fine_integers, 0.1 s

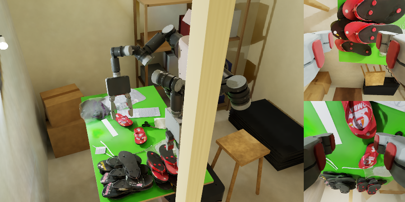R 472 -82 82, 2 36 -93, -100 0 -2, 97. L 330 427 167, -4 0 -100, 1 -100 0, 105. Camera 746 1242 1120, -28 -78 -56, -94 34 0
47182,-8208,8178,-20171,20027,3531,9696,32979,42698,16734,-31387,-218,573,10462

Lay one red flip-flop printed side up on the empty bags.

47098,-9218,8097,-20966,19506,3302,9672,32995,42712,16748,-31397,-214,581,10600
